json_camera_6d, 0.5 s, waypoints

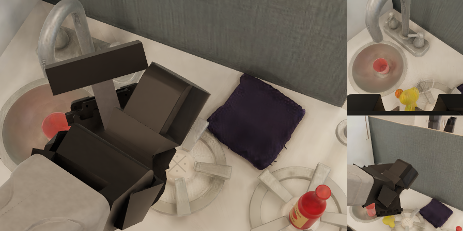R -62 49 620, -20 -24 95, 95 -29 13, 22. Camera 655, 0 -43 -90
{"arm": {"position": [-0.062, 0.049, 0.620], "rotation": [-0.242, -0.928, -0.282, 0.949, -0.287, 0.131], "gripper": 0.022}}

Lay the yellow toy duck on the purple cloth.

{"arm": {"position": [0.002, 0.016, 0.625], "rotation": [0.081, -0.943, -0.322, 0.989, 0.115, -0.088], "gripper": 0.000}}
